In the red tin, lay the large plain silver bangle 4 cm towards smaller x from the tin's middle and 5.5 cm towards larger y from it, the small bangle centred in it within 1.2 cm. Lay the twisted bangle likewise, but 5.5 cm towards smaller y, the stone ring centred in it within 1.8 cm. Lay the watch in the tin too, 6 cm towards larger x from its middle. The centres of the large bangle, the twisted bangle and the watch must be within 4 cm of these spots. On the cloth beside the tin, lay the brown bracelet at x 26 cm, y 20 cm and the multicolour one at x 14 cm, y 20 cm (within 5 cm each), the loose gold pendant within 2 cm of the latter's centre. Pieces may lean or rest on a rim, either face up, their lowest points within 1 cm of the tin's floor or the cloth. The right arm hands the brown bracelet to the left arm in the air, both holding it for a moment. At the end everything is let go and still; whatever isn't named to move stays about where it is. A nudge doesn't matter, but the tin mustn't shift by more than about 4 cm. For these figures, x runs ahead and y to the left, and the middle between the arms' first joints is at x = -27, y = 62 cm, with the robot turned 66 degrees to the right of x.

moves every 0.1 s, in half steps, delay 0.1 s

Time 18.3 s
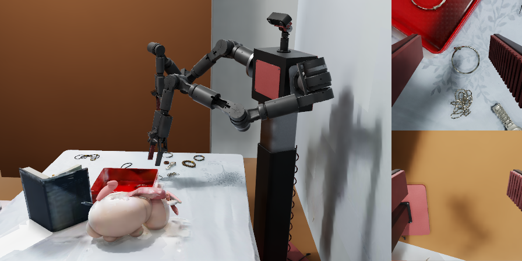C520 R451679816498600502466497594087e486647854 L455687668479597488442497582061e543623645

L519528542499452494500
L511532529500464496500
L505532513500478496500
L504518504500490498500
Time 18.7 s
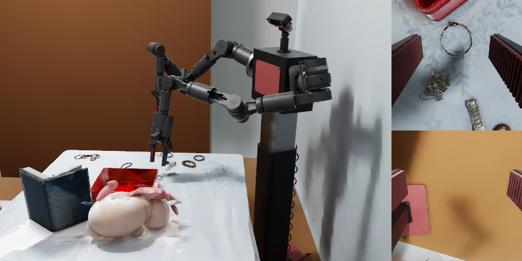C520 R451679816498600502466497594087e486647854 L458693674487598482420500560061e542618657

L502504502
hold
hold
hold
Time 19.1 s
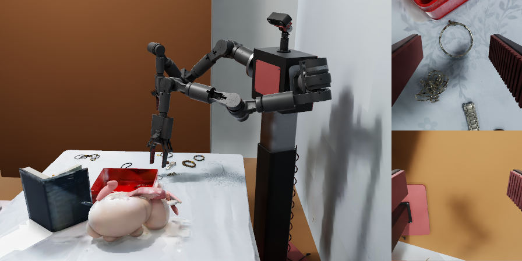C520 R451679816498600502466497594087e486647854 L458694674488598482418500558061e542618659

L496528496500508500500
L495558491500518500500
L497562490500514500500
L497556490500506498500
L497538494
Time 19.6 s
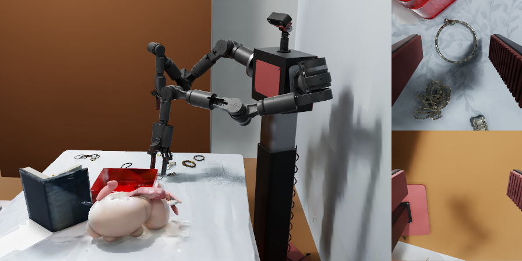C520 R451679816498600502466497594087e486647854 L457705673487598484424500565061e544622658

L499524492
L498512500
L500504500
hold
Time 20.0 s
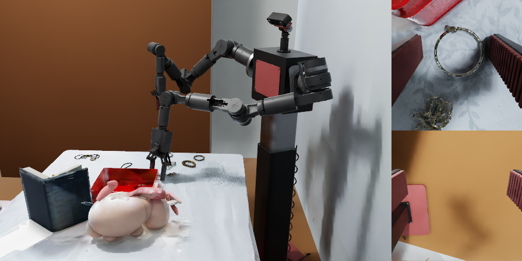C520 R451679816498600502466497594087e486647854 L457709672487598484424501565061e544622659

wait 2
L500502500
L500504500
L500504500
L500504500
L500506500
L500500500
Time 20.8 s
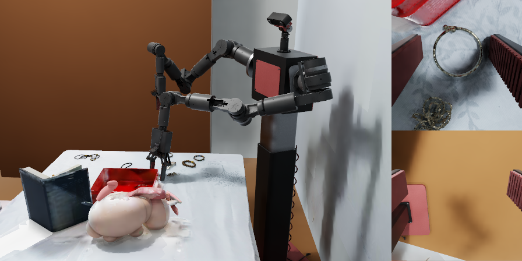C520 R451679816498600502466497594087e486647854 L456709672487598484424501565062e544622659

L500500500
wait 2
L500498500500500500493
L502496500500500500493
L502496502500500500486
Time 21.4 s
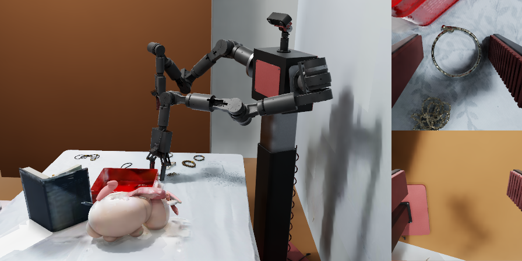C520 R451679816498600502466497594087e486647854 L456709673486598484424500566058e544622659

L500498500500500500492
L500498500500500500486
L500500500500500500490
L500500500500500500491
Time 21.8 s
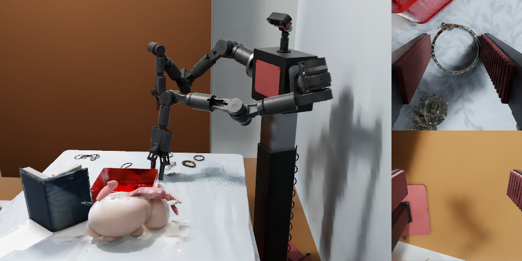C520 R451679816498600502466497594087e486647854 L456709673486598484424500566046e544623659

L500500500500500500491
L500500500500500500491
hold
L509474507
L518450516
L518412516500506500490
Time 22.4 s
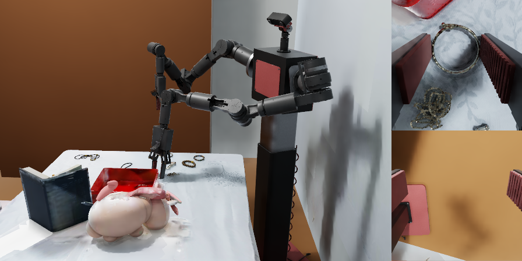C520 R451679816498600502466497594087e486647854 L458706674487598484424501565046e544623658

L516380516500512500490
L500380496500534504490
L486392480499554506490
L471452452499556506490e497492425
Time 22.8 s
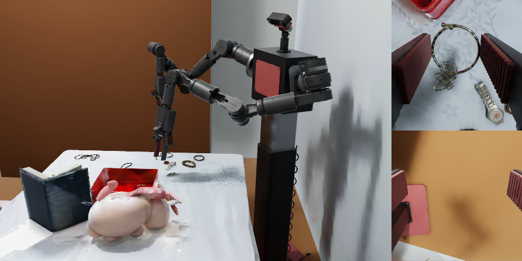C520 R451679816498600502466497594087e486647854 L460683676482597486439500579046e542620651

L459504433499556506490e505506420
L458534425498554504490
L462544427498554504490
L460546425500552504490
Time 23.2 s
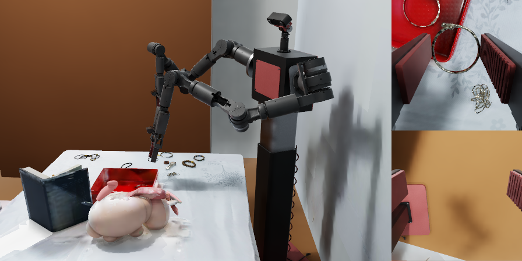C520 R451679816498600502466497594087e486647854 L452683664475597494480501598046e543621637

L457548421500550504490
L463540433500534502490
L474530449502518500490
L487514474502508500490
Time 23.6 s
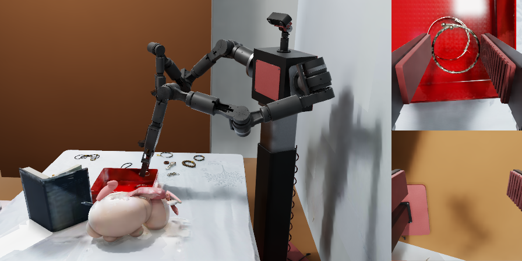C520 R451679816498600502466497594087e486647854 L445693649473596502514501599046e545622629

L497504492
hold
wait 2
L496524502
L490548503
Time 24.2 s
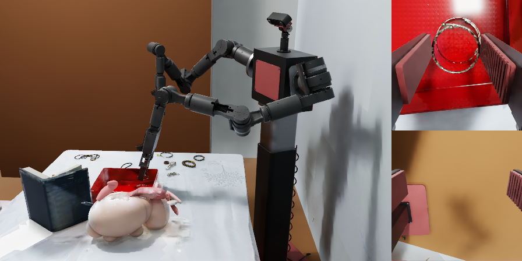C520 R451679816498600502466497594087e486647854 L443695647473596504515501599046e545622628

L492552503
L496546502
L496532502
L498522500
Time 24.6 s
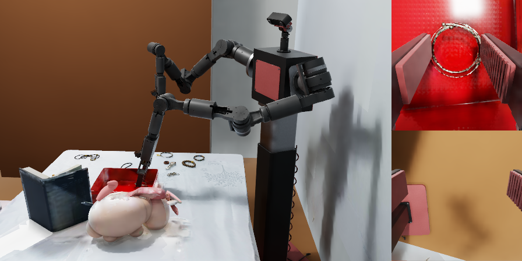C520 R451679816498600502466497594087e486647854 L441703648473596504515500599046e545623631

L500510500498500500514
L500504500498502500514
L500502500500502500512
hold
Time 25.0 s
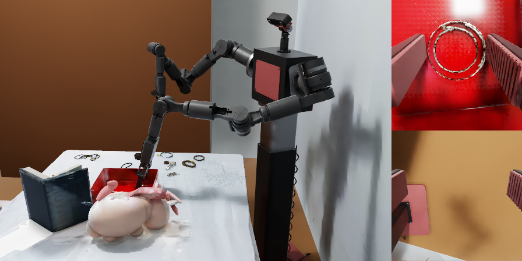C520 R451679816498600502466497594087e486647854 L441706648473596504516501599057e545623632

hold
hold
L504472498
L510444499
L524418523500502502500
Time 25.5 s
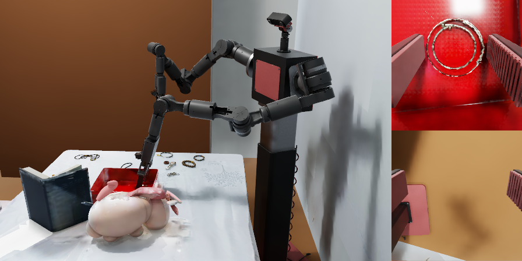C520 R451679816498600502466497594087e486647854 L442703648473596504516501599058e545623631

L535398548500504502500
L544432588500510502491
L551470619500514504491
L553492635502516504493
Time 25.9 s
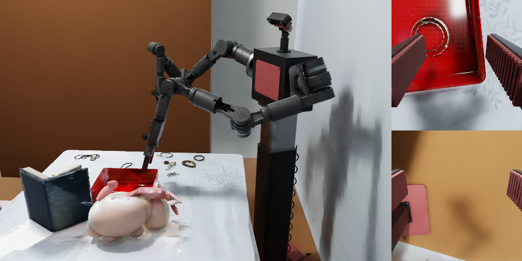C520 R451679816498600502466497594087e486647854 L448687657472596504518501598056e546623628

L553502637502516502500
L553502637500516502500
L552502639500516502500
L549512634500516502500
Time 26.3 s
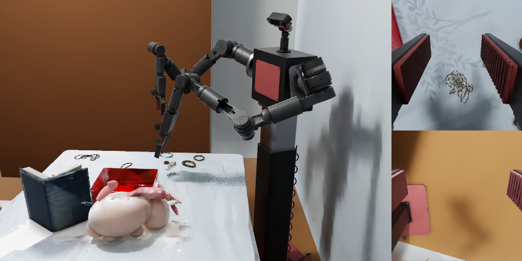C520 R451679816498600502466497594087e486647854 L460686690470595509530500596047e547629638

L545522630502514504500
L530536592502508502500
L512546552500506500500
L504528521
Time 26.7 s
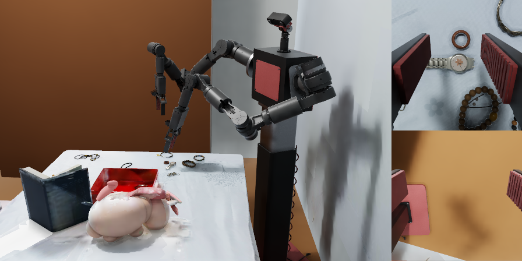C520 R451679816498600502466497594087e486647854 L468691712469594512537500593047e549633648

L502510504
L500502500
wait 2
L496518504
L489540507
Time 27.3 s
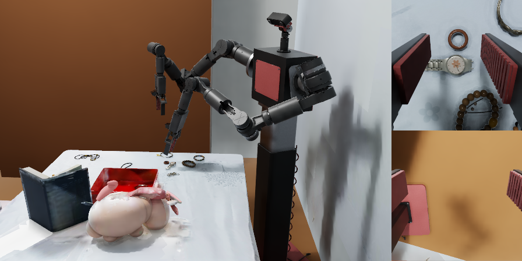C520 R451679816498600502466497594087e486647854 L467694713470594512538500593047e549634649

L487552509
L487554509
L491542507e498494498
L494530503e495490493
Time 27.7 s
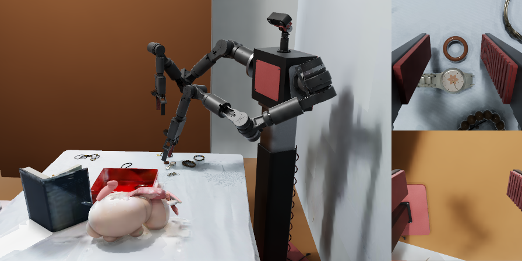C520 R451679816498600502466497594087e486647854 L465704715470595512538500593047e550635651

L494520499
L494514499
L498506500500500500481
L500498498500500500481
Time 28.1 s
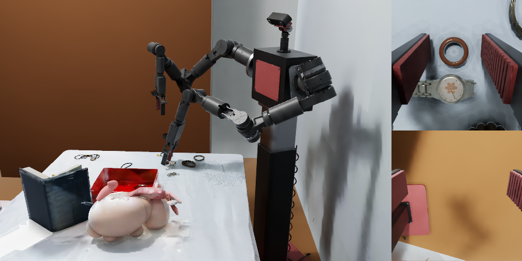C520 R451679816498600502466497594087e486647854 L464708716470595512538500592045e550634651

L500498498500498500477e491486487
L498500498500498500491e491484487
L498500496498502500491
L500500498500500500491
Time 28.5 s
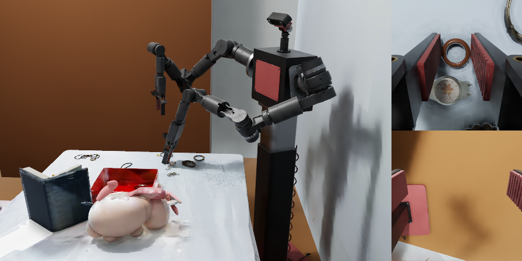C520 R451679816498600502466497594087e486647854 L464708717470594512538500593028e549633650

hold
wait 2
L497474494
L491448489
L475426459501500506490
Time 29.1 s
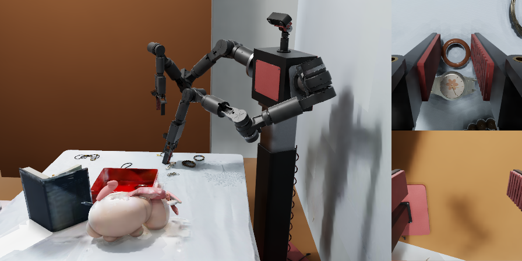C520 R451679816498600502466497594087e486647854 L464706715470595512537500593028e548632648

L461412433503500510490
L449436404505498513490
L439462382504498515490
L438478374506498515490
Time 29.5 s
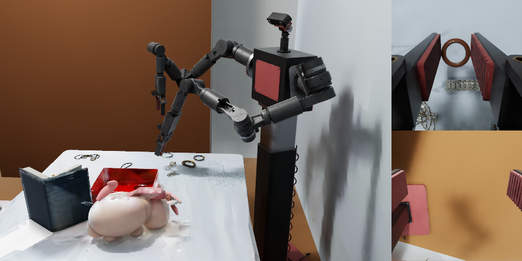C520 R451679816498600502466497594087e486647854 L455690700463592514538501592028e547629636

L438486372508496517490
L438488370508496517490
L440486372506498517490
L438488370506496517490
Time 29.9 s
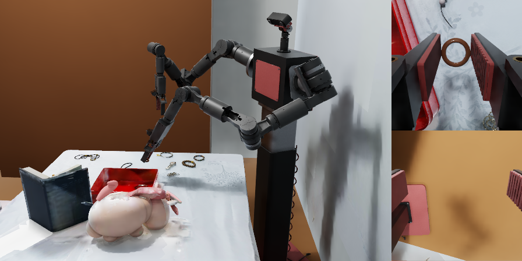C520 R451679816498600502466497594087e486647854 L442687675452586519538501593028e553630619

L438490372506496515490
L432518388507496513490
L424546405507496513490
L437568451505496509490
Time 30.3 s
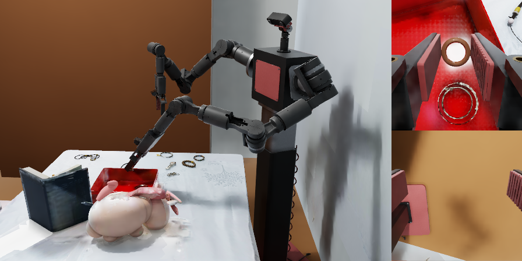C520 R451679816498600502466497594087e486647854 L427688650442579522537502593028e556630611

L453578493
L471562511
L480538514
L487524507
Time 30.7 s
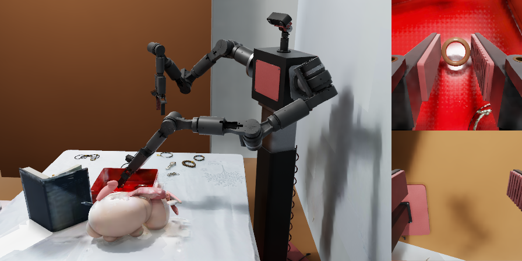C520 R451679816498600502466497594087e486647854 L419703646440577522535501594028e554632618

L491516507
L496510504500500500514
L500504502500500500514
L500500502500500500512
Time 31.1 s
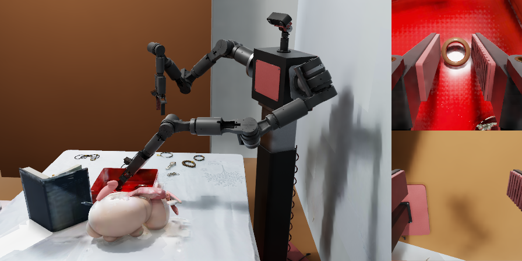C520 R451679816498600502466497594087e486647854 L418706647440577522535501594034e552631621

hold
hold
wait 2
L513474495
L525450491
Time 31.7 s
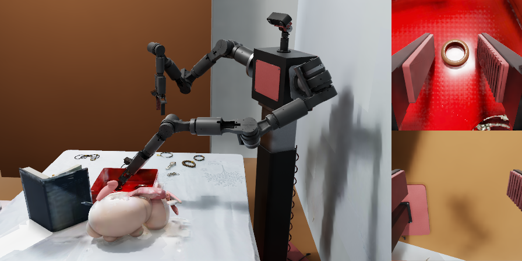C520 R451679816498600502466497594087e486647854 L418705648440577522535500594041e553631620

L548422505500506500500
L564404519498510500500
L571434563496516500500
L571468603496522500500
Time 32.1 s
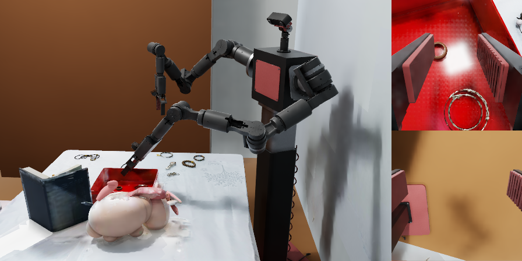C520 R451679816498600502466497594087e486647854 L428688652441577525540501592041e558632610

L570492623498526498540
L566498628498526496540
L564502630496528496533
L563500632496530496514
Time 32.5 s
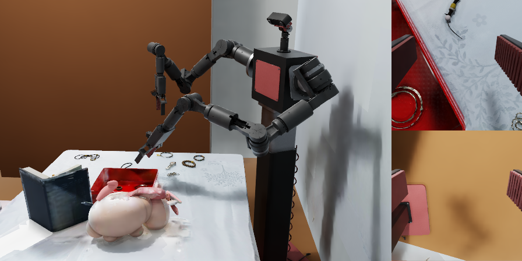C520 R451679816498600502466497594087e486647854 L442686676448579533556502583076e559634612

L566500630496530496500
L565498632498530496500e484512554
L563502632498530496500e483512560
L563504634498528496500
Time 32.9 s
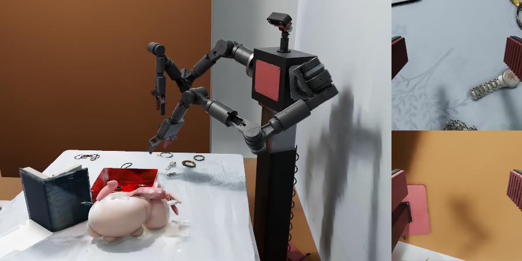C520 R451679816498600502466497594087e486647854 L456687703460582541573501569084e556636621

L552524627498522498500
L543544620498520498500
L524550585498514498500
L510546553500508498500
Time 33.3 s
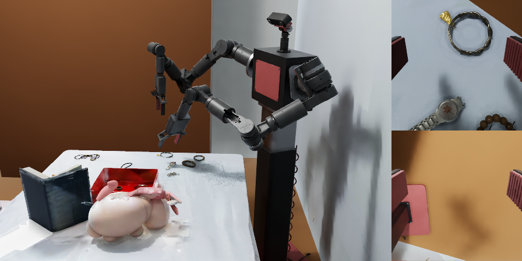C520 R451679816498600502466497594087e486647854 L467693728468583546583501556084e553637633

L503526525
L501508506
hold
hold
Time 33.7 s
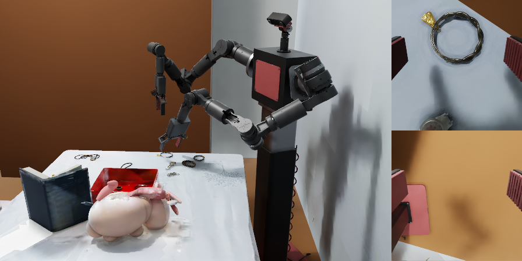C520 R451679816498600502466497594087e486647854 L467698732470583547584500554084e553638637

hold
L495518511
L487536525
L484546532
L482552532
L487542527
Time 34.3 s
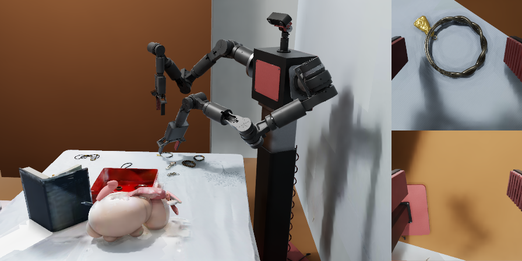C520 R451679816498600502466497594087e486647854 L464705738470583547584500554084e553639643

L492528519
L494518513
L495514509e494488503
L500504502500500500491e493488491
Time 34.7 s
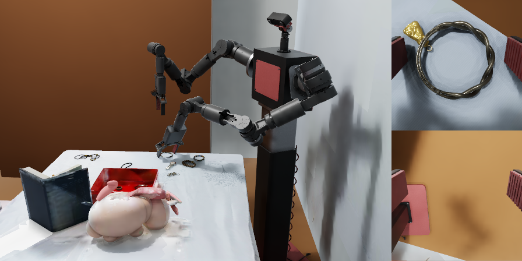C520 R451679816498600502466497594087e486647854 L462710741470583547584500553085e552638648

L501494494500500502491
L503494492498500500483
L501494494498498500489
L500498496500500500483
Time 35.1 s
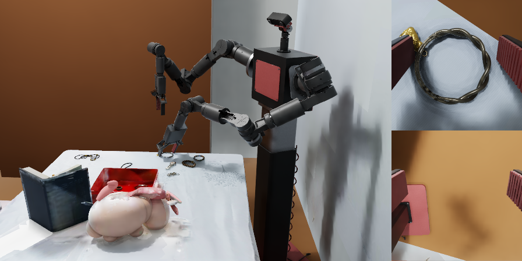C520 R451679816498600502466497594087e486647854 L463709742470583547585500553071e551637647

L500502498500500500490
L498502498500500500492
L500502496500500500493e495492491
L500502496500500500493e495492491
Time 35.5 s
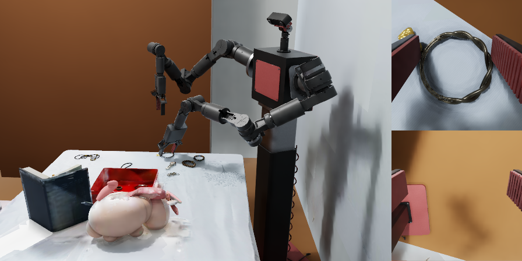C520 R451679816498600502466497594087e486647854 L463708743470583548585500553065e551636647

L498502496
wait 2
L498502498
L498502498
L498502496
L500504496
L497476490
L492448481498498500490
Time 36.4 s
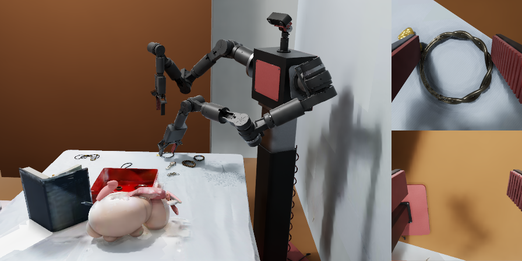C520 R451679816498600502466497594087e486647854 L463708743470583548585500553065e551635646

L476428445500492502490
L464416413502486504490
L453442384502480504490
L447470365502478504490
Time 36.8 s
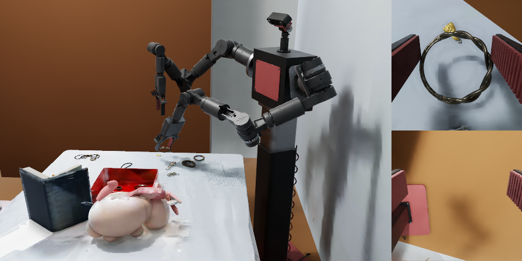C520 R451679816498600502466497594087e486647854 L458695729466582545580501560065e549632635

L448484361502476502490
L448490359502472502490
L448488361502472504490
L450490359502472504490
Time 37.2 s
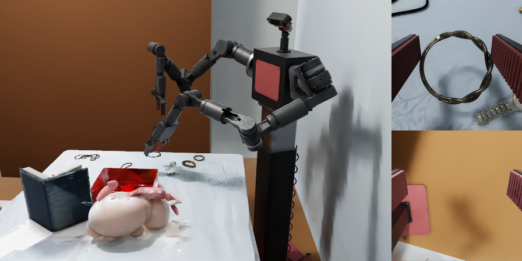C520 R451679816498600502466497594087e486647854 L447691701456581539568501573064e553631622

L450490359504470504490e523508456
L449490361502472504490e520506464
L449490363502474502490
L449490361504474502490
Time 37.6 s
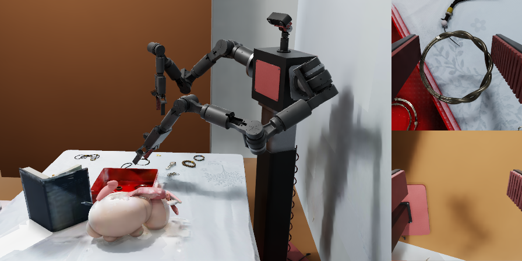C520 R451679816498600502466497594087e486647854 L437689676448579532554502584064e557632613

L447500369502476502490
L444512377502480502490
L456532428502486502490
L468544480502492502490
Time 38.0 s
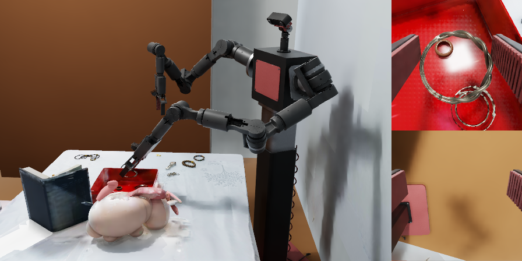C520 R451679816498600502466497594087e486647854 L426690649442578524539501592065e557629609

L485530504
L495508506
hold
hold
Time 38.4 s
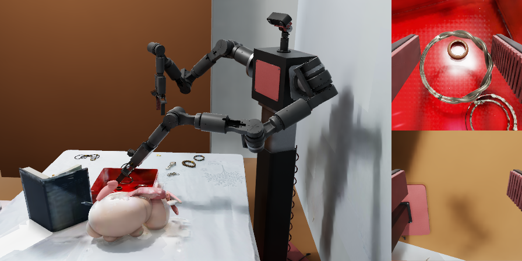C520 R451679816498600502466497594087e486647854 L422695645440577522535501594065e556630612

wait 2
L489516505
L477532509
L472542513
L470544515
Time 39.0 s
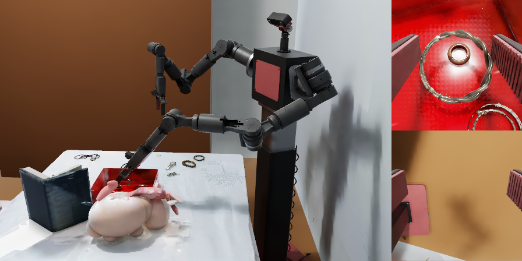C520 R451679816498600502466497594087e486647854 L419699646440577522535501593065e553630616

L478534514
L485524510
L491518505
L493512505
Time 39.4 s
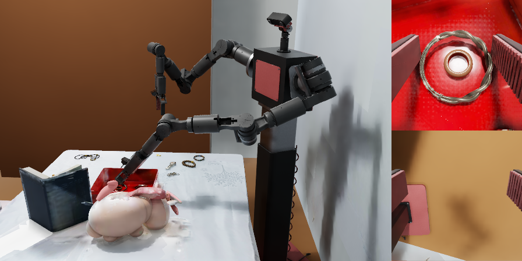C520 R451679816498600502466497594087e486647854 L415706648440577522536501593065e549628624

L496506504500500500514
L500504502500500498514
L500502500500500500512
hold
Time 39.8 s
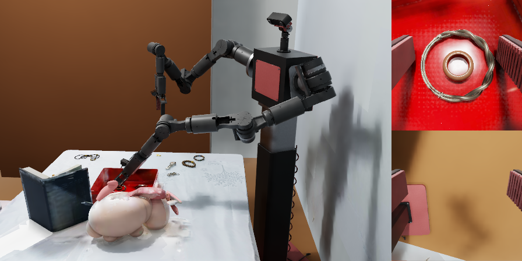C520 R451679816498600502466497594087e486647854 L414708648440577522536501593075e548627627

hold
hold
hold
L513476495
L523454491
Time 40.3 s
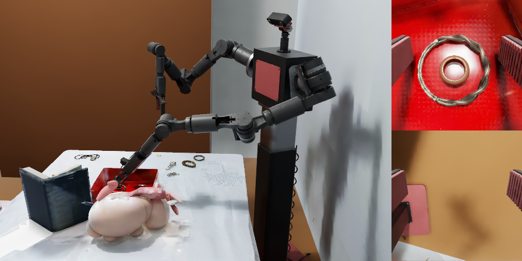C520 R451679816498600502466497594087e486647854 L414706650440577523535500594077e549627625

L543426491498494500500
L560404501498486498500
L577424535496474498500
L587452568498462496500
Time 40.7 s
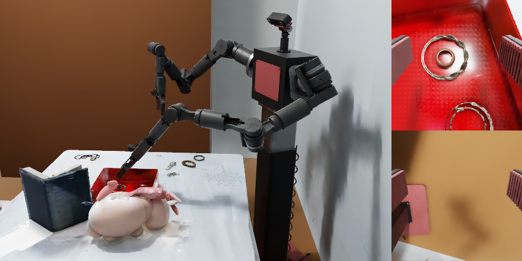C520 R451679816498600502466497594087e486647854 L423690650439577517524498597077e555630614

L588480597497460494471
L582496606497454492471
L580502612499450492479
L575496615499450494500
